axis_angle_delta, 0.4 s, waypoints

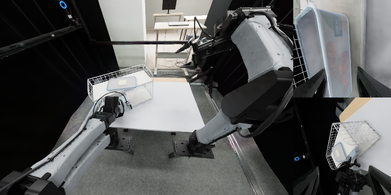R 351 -129 361, 35 77 -54, -23 -48 -84, 78. L 221 256 63, 69 21 -69, -62 -31 -72, 48. Camera -90 7 570, 63 7 -77, 8 -100 -3

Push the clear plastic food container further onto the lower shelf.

right position: 0.0 0.0 0.0; rotation: -0.85 0.22 -0.48 0.2; gripper: 7.9
left position: -3.2 -4.9 5.7; rotation: -0.25 -0.59 -0.77 5.2; gripper: 7.8
